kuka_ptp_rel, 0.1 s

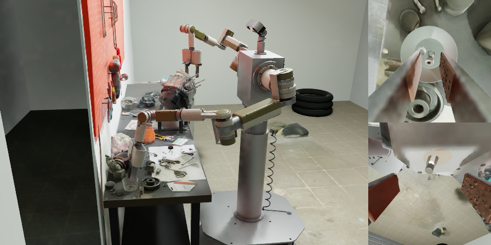R joints 28 12 -111 106 115 -5, 308 -480 360, -2 -2 -100, 66 -75 0, 84. L joints 12 67 -56 -73 71 -51, 700 357 58, 22 6 -97, 26 -96 0, 23. Camera 609 1837 867, -10 -93 -34, -99 11 0

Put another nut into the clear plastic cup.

L: PTP_REL {A1 0.11, A2 -0.28, A3 -0.58, A4 0.34, A5 -0.26, A6 -0.26}
L: GRIP(21.4)
